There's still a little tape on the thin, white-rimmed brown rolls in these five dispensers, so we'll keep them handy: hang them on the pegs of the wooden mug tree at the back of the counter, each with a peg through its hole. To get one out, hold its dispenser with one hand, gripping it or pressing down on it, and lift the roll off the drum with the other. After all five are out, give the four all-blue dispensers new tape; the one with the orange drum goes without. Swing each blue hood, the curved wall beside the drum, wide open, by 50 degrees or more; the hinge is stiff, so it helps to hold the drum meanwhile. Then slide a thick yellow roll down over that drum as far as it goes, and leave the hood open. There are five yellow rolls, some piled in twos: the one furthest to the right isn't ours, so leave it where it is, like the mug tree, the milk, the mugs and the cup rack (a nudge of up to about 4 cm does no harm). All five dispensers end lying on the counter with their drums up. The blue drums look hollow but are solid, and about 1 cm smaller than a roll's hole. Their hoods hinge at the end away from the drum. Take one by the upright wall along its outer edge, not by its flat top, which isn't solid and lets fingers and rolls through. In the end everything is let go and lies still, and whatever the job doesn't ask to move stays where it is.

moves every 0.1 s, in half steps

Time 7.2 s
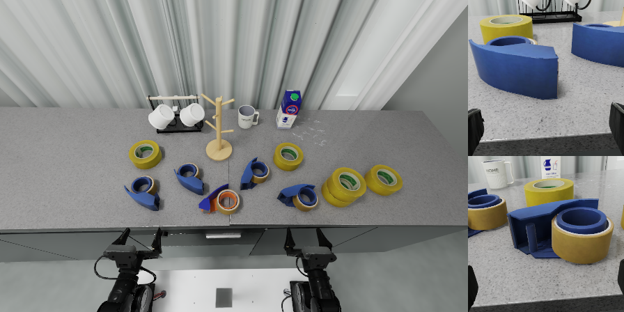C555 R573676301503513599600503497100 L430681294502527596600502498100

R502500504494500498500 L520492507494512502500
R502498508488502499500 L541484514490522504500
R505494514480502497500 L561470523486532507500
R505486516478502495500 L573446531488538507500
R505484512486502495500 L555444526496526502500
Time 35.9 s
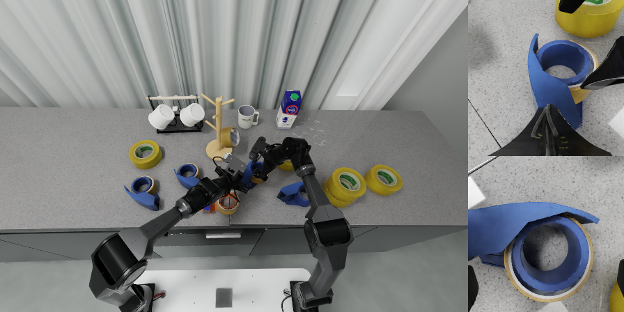C555 R538674364473591531549485586099 L514668345547566559578501438000

R504496506
R502496504
R502496502
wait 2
R500512502
R498526502
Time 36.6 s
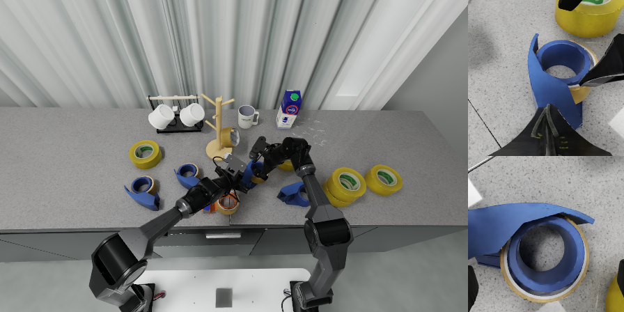C555 R538674365473591533550484585099 L514668345547566559578501438000

R496538502 L511516514
R494544500 L519532529502502500500
R492544500 L517542525
R490544498 L509548516
R494534502 L502544506
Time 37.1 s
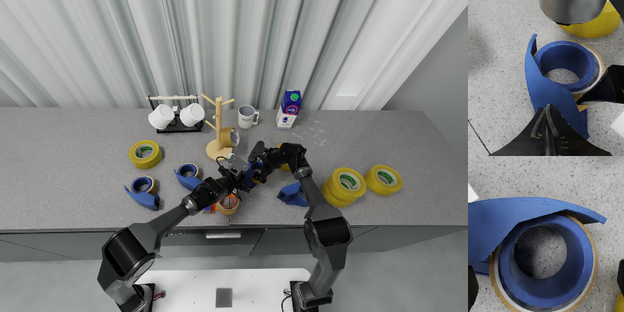C555 R538682366474591534550483585099 L517673349547565560577502437000

R498522506 L498544502
R500512508 L496534500
R504508510 L496524500
R502510506 L496516500
R498516502 L496514500
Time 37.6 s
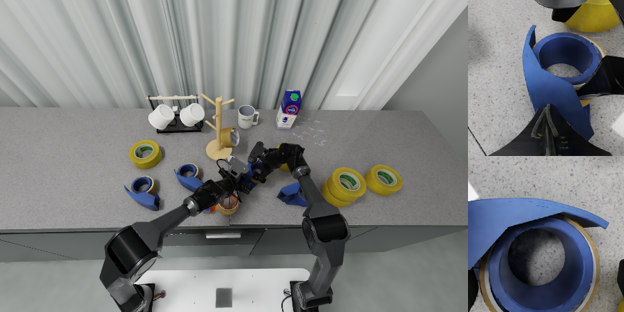C555 R538684368474591533549483585099 L517676349548564560577502436000

R498516500 L496514498
R496518496492500506500 L496514498
R494522492484500509500 L496512500
R493522488479500513500 L496512498
R493520484477500513500 L496512498
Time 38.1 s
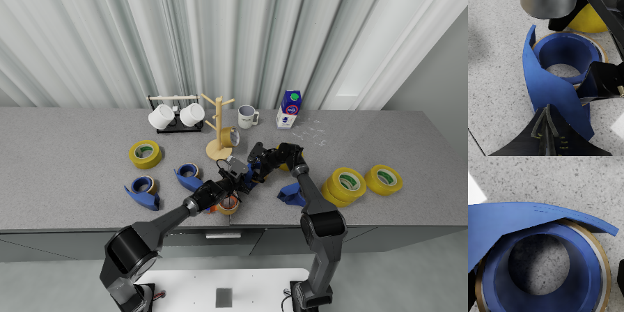C555 R537688368471591529550489586099 L517676349548564560577501437000

R495512484482498511500 L496512498
R497504486488498507500 L496510498
R497500488492498504500 L496510498
R499500488492500502480 L496510498
R499502488492500502480 L498510498
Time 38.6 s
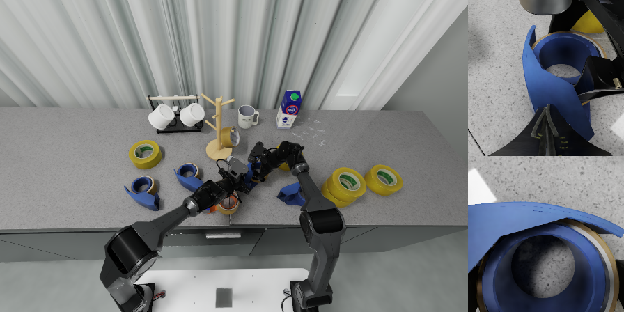C555 R537689368469591525550493586091 L517676349548564560577501437000

R500504490494500502489 L498510498
R502506494494500502489 L498510498
R500506494496500502489 L498508498
R500506494 L498508500
R500506494 L498508500
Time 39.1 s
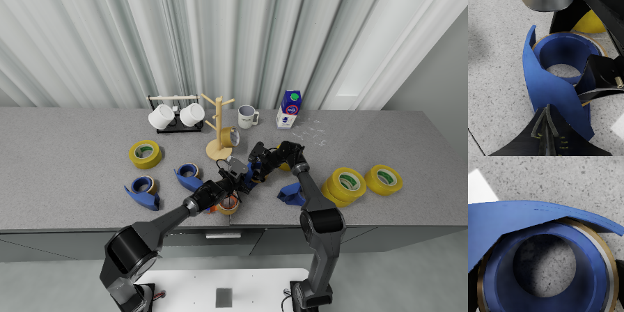C555 R537689368468591525550495586091 L517676349548564560577501437000

R500506494 L498508498
R500506494 L498508500
R500506494 L498506500
R500506494 L498506498
R502506494 L498506498
R500506494 L498506498
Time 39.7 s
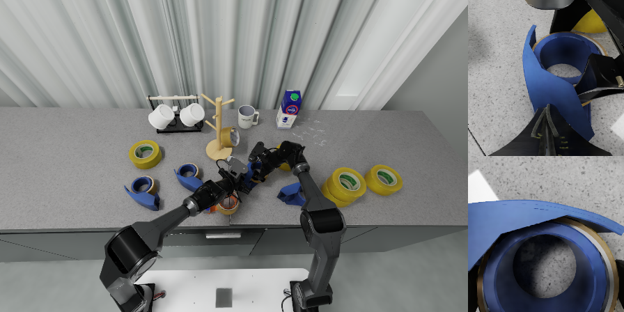C555 R537689368467591525550495586091 L517677349548564560577501437000

R500504496 L498506500
R500504496 L498506500
R500504496 L500506498
R500504498 L500504498
R500504498 L500504498
R500504498 L500504498
L500504498
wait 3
R494474502504502502490
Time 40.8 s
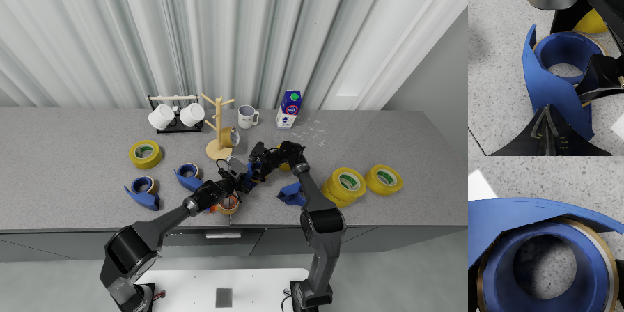C555 R537689368467591525550495586091 L517677349548564560577501437000

R488444509508502506490
R488438509510502508490 L500504498
R488416511518502507490
R491398514526504507490
R495378514532506507490 L504496500
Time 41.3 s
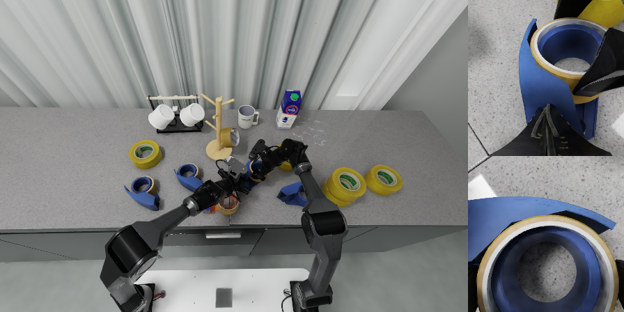C555 R536682367466590526552495585091 L517678349547565560578501437000

R495366514536506506490 L504496498
R497392512530504505490 L504496498
R503396526532508503490 L504496498
R508392538536512502490 L504496498
R508404536534512502490 L502496500
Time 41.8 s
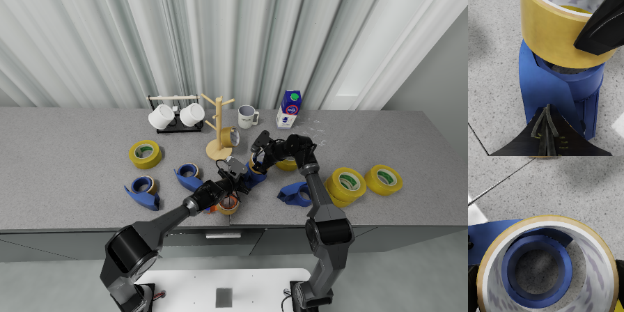C555 R536668368466586538557487581091 L517678349547565560578501437000

R506398540538514502490 L506458506506502494500
R502392548542516500490 L511418512514502489500
R492380552546520500490 L510390506515502487500
R480370549550522502490 L506362502521500481500
R466368540552522502490 L494362490521500483500
